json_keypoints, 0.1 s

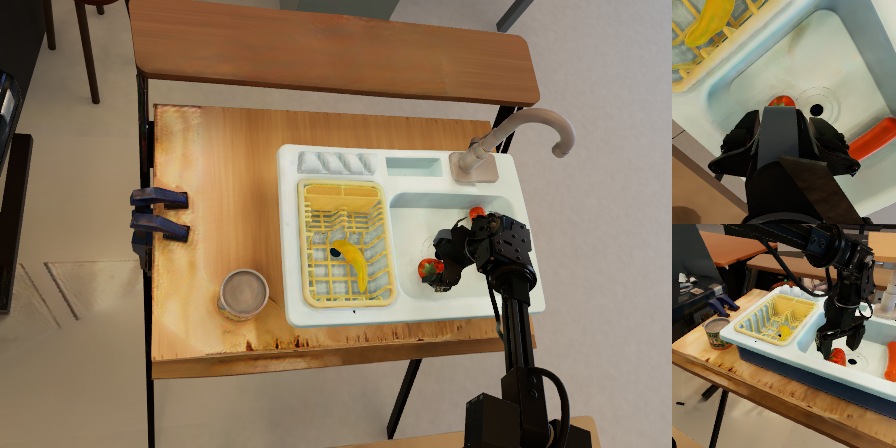R 325 -126 47, 1 1 -100, 80 -60 0, 51. Camera 141 253 738, 32 -29 -90, -8 -96 28
{"arm": {"points": [323.5, -127.3, 166.9, 296.3, -104.7, 46.8, 353.3, -147.2, 46.9]}}

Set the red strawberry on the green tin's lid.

{"arm": {"points": [323.7, -125.3, 147.6, 294.6, -102.5, 28.0, 352.9, -144.2, 27.3]}}
